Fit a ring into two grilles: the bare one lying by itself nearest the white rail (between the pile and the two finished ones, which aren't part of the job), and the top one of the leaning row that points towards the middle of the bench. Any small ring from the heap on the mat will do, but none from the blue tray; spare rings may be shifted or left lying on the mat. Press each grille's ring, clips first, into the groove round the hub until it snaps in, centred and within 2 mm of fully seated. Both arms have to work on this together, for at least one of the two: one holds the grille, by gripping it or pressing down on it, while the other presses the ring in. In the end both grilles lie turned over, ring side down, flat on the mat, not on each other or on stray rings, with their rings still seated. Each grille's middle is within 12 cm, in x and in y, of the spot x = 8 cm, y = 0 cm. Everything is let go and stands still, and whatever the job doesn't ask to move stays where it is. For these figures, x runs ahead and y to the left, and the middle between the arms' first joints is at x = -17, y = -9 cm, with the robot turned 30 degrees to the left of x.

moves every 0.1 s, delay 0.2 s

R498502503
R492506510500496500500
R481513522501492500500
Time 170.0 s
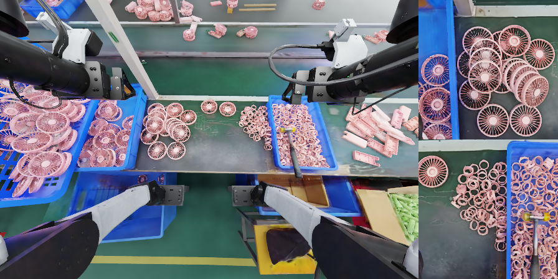C570 R566566305500589546600500498098 L437565308500588548600500500098

R469521535502487500500
R455530545503484500500
R443535549505481500500
R429540549507479501500
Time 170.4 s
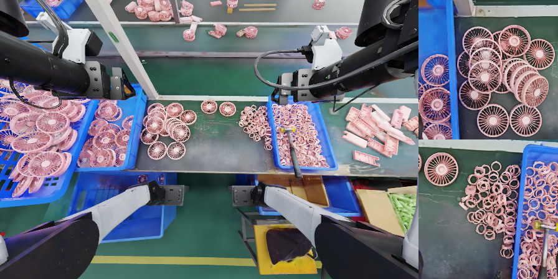C570 R558571311496590544600500509098 L437565308500588548600500500098

R417543544508478502500
R406546536509477503500
R398548524510476503500
R396548510510477504500
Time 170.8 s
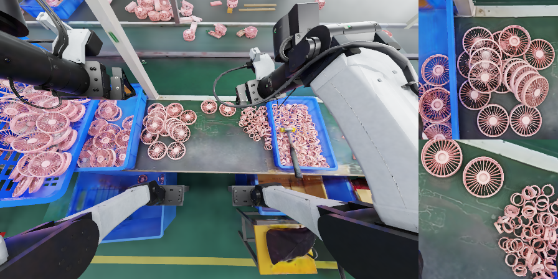C570 R534588321484590541593501535098 L437565308500588548600500500098

R398547497510477506500
R404544486510479507500
R414539478509481507500
R425533473508483507500
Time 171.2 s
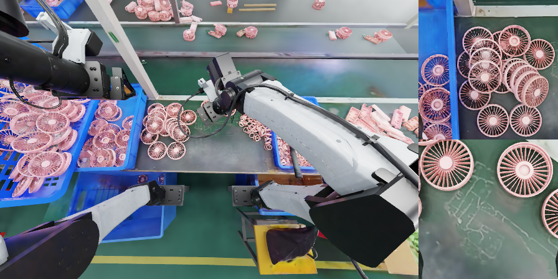C570 R501607318471589536578501562098 L437565308500588548600500500098

R438526474507486507500
R454519479506490507500
R469510489505495506500
R482502499504499505500
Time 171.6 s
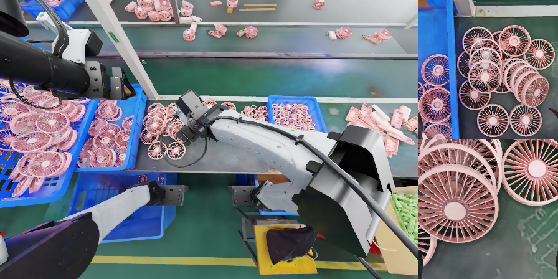C570 R479621305460586531563501578098 L437565308500588548600500500098

R490498505504501504500
R494499505503501502500
R496501503
R497501502
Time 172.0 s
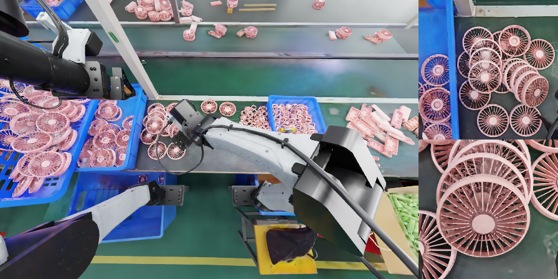C570 R474622303456584532560501580098 L437565308500588548600500500098

R497501501
R497501501
R498501500
hold
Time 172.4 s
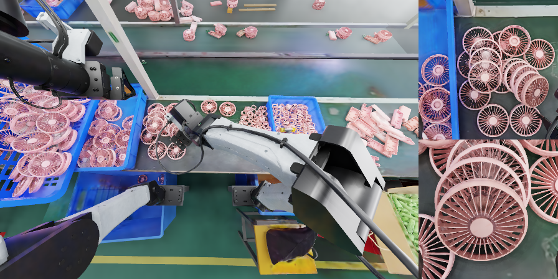C570 R474622304456583533560500580098 L437565308500588548600500500098

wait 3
R497504501
R493509501499500501500
R491512502
R490511502500500502500
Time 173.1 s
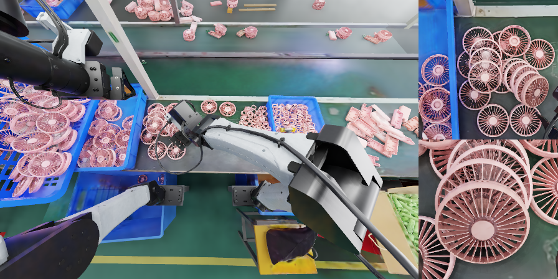C570 R473623304456583533560500580098 L437565308500588548600500500098

R490508503
R491506503
R494505503
R495505503
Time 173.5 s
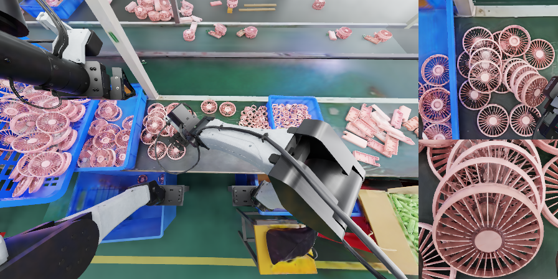C570 R470627304455583533560501580098 L437565308500588548600500500098

R495505503
R496504502
R496504503
R496503503
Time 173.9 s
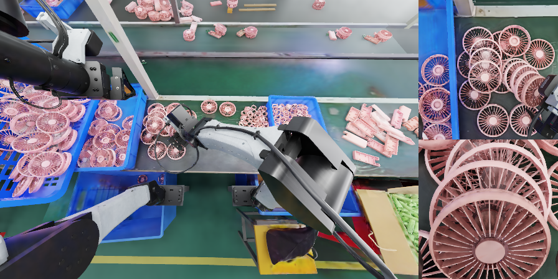C570 R469629305455583533560501580098 L437565308500588548600500500098

R496502503
R497500503
R498498502
R498497502
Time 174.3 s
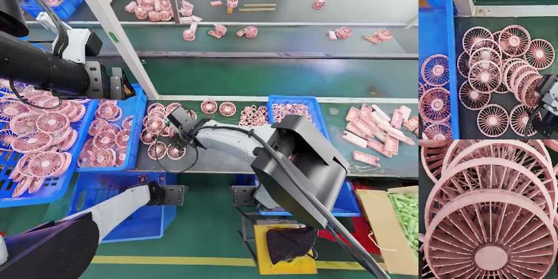C570 R468631305455583533560501580098 L437565308500588548600500500098

R498498502
R498498502
R498498502
R498498502
R498498501
R498498501
R498497501
R498497501
R499498501
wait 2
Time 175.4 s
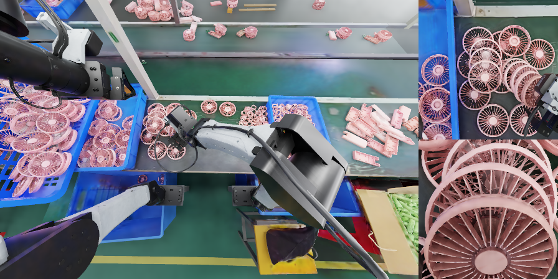C570 R468631306454583533560501580098 L437565308500588548600500500098

hold
R500500500500499500460
R500500500500499500460
R500500500500499500460
R501500500500500500460
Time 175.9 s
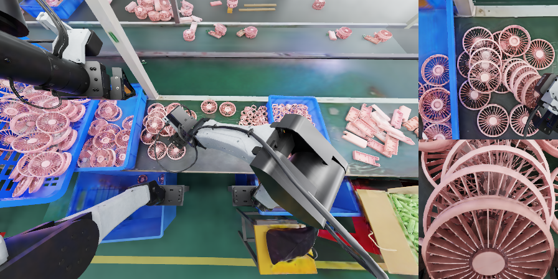C570 R468631306455582534560501580088 L437565308500588548600500500098

R501500500500500500460
R506488497 L511507503498499493500
R511476493 L523513506497499486500
R520464495501499505490 L533519509495498481500
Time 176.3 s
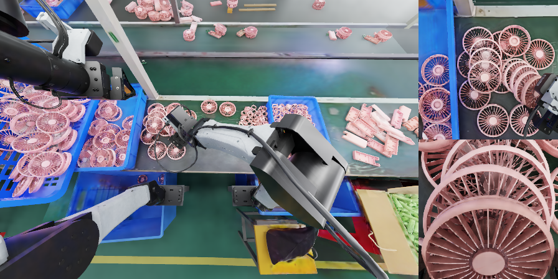C570 R468631306455583534560501580088 L437565308500588548600499500098

R525454498503497510490 L539522511494498477500
R522465499502497509490 L531515509496498482500
R526475502502495511490 L531514509497497481500
R526481502503492515490 L535514510497497479500
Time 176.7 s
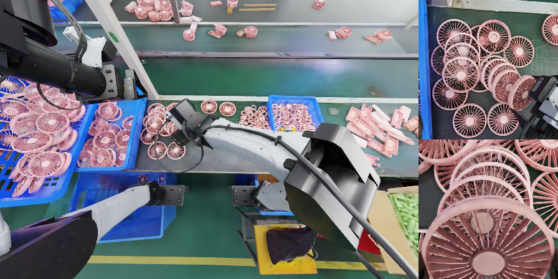C570 R472620307449578536560503580088 L445571310513589543599485502098

R530478504504490520490 L541518512496497476500
R528466511508490525490 L544519513495497475500
R521458512511488529490 L544518514495496474500
R518457510512486530490 L544517514495496474500
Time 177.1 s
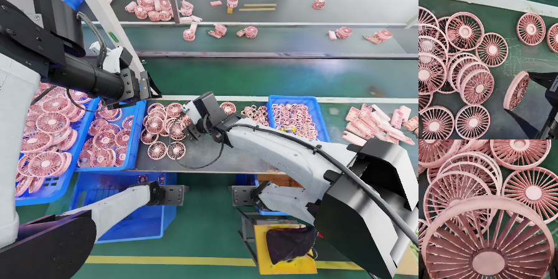C570 R483616310439571535559511580088 L454577312528587540594467505098

R518457507512485529490 L543515514495496473500
R519456506512485529490 L542513514495497473500
R518456504512485529490 L539511514496497473500
R518458502512485529490 L536510513496497473500
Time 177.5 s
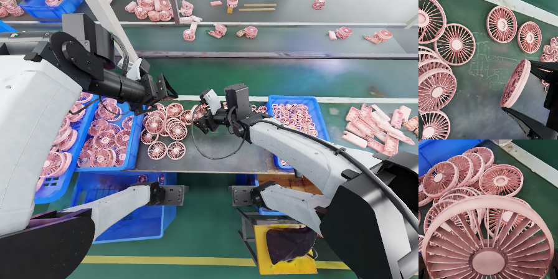C570 R492606318421549537551520584088 L466585315546581536584447511098

R509471496509487522490 L534507512496497473500
R501484491505489514490 L532505511495498473500
R496491489503492507490 L530502510496498473500
R496494490501494504490 L528501509496499473500
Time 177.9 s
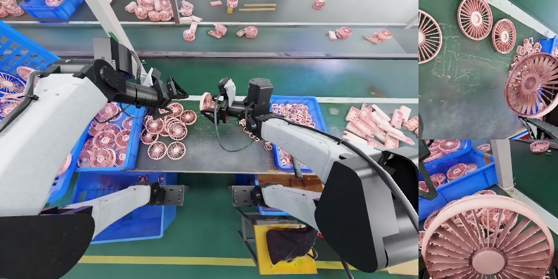C570 R499596322410524535540522589088 L475591318562570534569430518098

R498499492499496502490 L526500508496499472500
R498501493499497502490 L525498508496499472500
R499502494 L523497507496499472500
R500502496 L521495507496500473500
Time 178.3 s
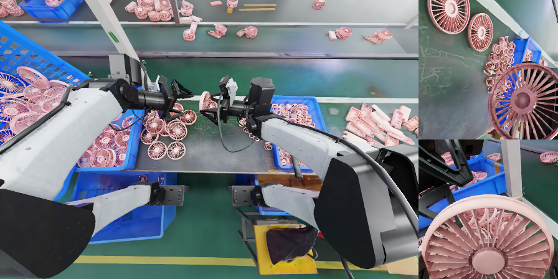C570 R498594321407519531535521591088 L482594320576556534550417525098

R500502498 L520493507496500473500
L518491507497500474500
L514489505499501479500
L512488505499501480500
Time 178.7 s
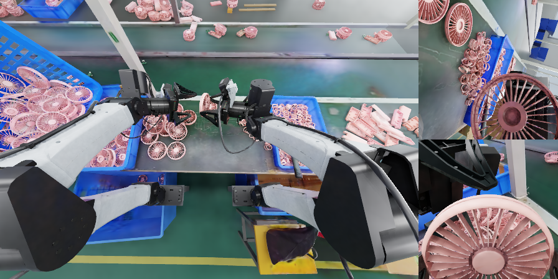C570 R498594320406519529533522592088 L486597321586538534528409532098

L512487505499501479500
L510490502499502483500
L510490502499502481500
L510486503500501479500
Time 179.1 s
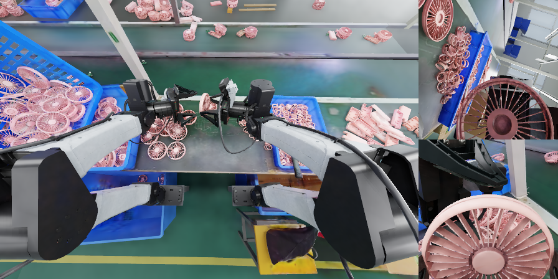C570 R498594320406519529533522592088 L489598323590523536509408537098

L509487501501502483500
L507485499503502489500
L504478500506502494500
L503484499506502497500
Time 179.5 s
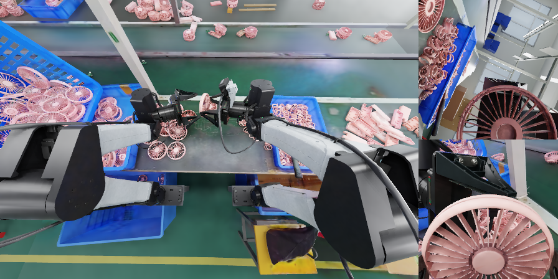C570 R498594319406519529533522592088 L491600323593510536494410542098

L503491497503503498500
L503494497502503499500
L503496497
L502498499
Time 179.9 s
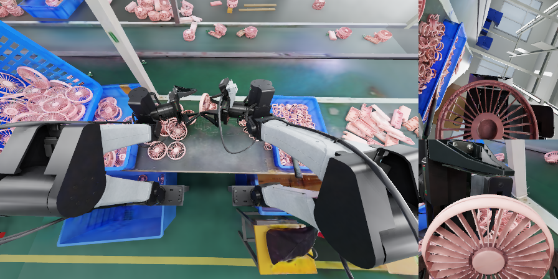C570 R498594319406519529533522592088 L491596324593505536491408538098

hold
hold
hold
hold
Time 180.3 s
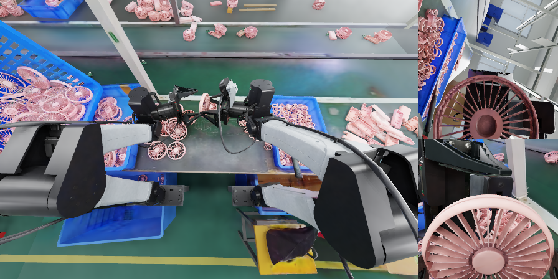C570 R498594320406519529533522592088 L492596323594505534491408538098

hold
hold
hold
L500498501500501499500
L500498500500502498500
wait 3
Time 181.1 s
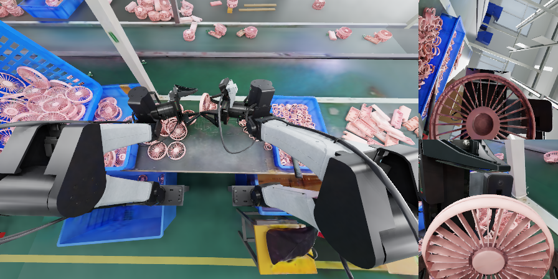C570 R498594320406519530533522592088 L492595323594504533491408538098

hold
hold
hold
hold
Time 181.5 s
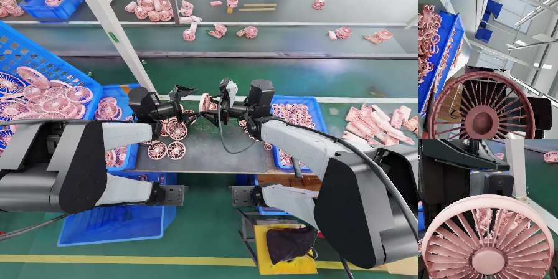C570 R498594320406519530533522592088 L492595323595503532490408538098

hold
hold
L503501498500501500500
L506501496500502500500
